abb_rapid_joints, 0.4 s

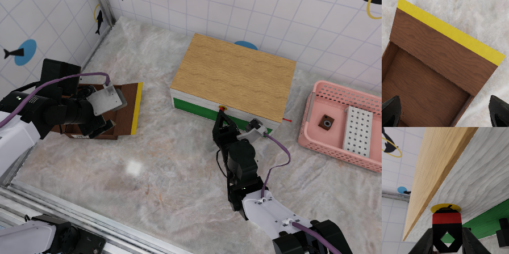R joints 40 122 58 51 8 72, 452 22 113, 85 49 -20, 0 -39 -92, 23. L joints 6 81 60 -43 8 49, 335 324 150, 46 -8 -88, -62 -74 -26, 72. Camera 144 0 753, 36 14 -92, 35 -94 0
T_ROB_R: MoveAbsJ [39.5,121.6,58.2,51.4,8.0,71.8], vmax, fine, tool0;
T_ROB_R: g_MoveTo 23.4;
T_ROB_L: MoveAbsJ [6.5,80.6,60.4,-43.2,8.2,48.7], vmax, fine, tool0;
T_ROB_L: g_MoveTo 72.3;

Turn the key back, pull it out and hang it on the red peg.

T_ROB_R: MoveAbsJ [40.8,119.4,61.3,41.1,12.9,63.7], vmax, fine, tool0;
T_ROB_R: g_MoveTo 8.8;
T_ROB_L: MoveAbsJ [7.3,80.3,58.4,-42.7,7.3,46.5], vmax, fine, tool0;
T_ROB_L: g_MoveTo 72.2;
